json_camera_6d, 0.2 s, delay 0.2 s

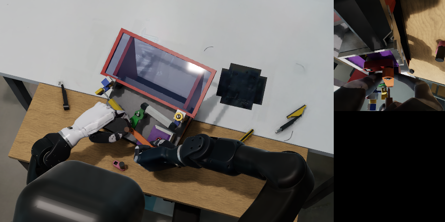R -49 97 1276, -34 -43 84, -67 73 11, 13, tips 1 93 167, 1 131 179, -12 97 120, -32 101 120, -51 103 119. L -103 49 1246, 76 34 55, 44 -90 -5, 12, tips -13 113 154, -13 153 160, 5 116 106, 20 117 104, 41 119 105. Camera 1315, 0 -41 -91
{"right": {"position": [-0.049, 0.097, 1.276], "rotation": [0.659, 0.525, 0.538, -0.672, 0.733, 0.108], "gripper": 0.013, "thumb": [0.001, 0.093, 0.167], "index": [0.001, 0.131, 0.179], "middle": [-0.012, 0.097, 0.120], "ring": [-0.032, 0.101, 0.120], "little": [-0.051, 0.103, 0.119]}, "left": {"position": [-0.103, 0.049, 1.246], "rotation": [-0.478, -0.280, 0.832, 0.436, -0.898, -0.051], "gripper": 0.012, "thumb": [-0.013, 0.113, 0.154], "index": [-0.013, 0.153, 0.160], "middle": [0.005, 0.116, 0.106], "ring": [0.020, 0.117, 0.104], "little": [0.041, 0.119, 0.105]}}

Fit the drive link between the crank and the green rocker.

{"right": {"position": [-0.049, 0.097, 1.277], "rotation": [0.659, 0.526, 0.538, -0.673, 0.732, 0.109], "gripper": 0.000, "thumb": [0.001, 0.092, 0.167], "index": [0.001, 0.131, 0.179], "middle": [-0.012, 0.097, 0.120], "ring": [-0.032, 0.101, 0.120], "little": [-0.051, 0.103, 0.119]}, "left": {"position": [-0.101, 0.050, 1.252], "rotation": [-0.478, -0.277, 0.833, 0.438, -0.898, -0.048], "gripper": 0.000, "thumb": [-0.013, 0.112, 0.155], "index": [-0.013, 0.153, 0.160], "middle": [0.005, 0.116, 0.106], "ring": [0.020, 0.117, 0.104], "little": [0.041, 0.119, 0.105]}}
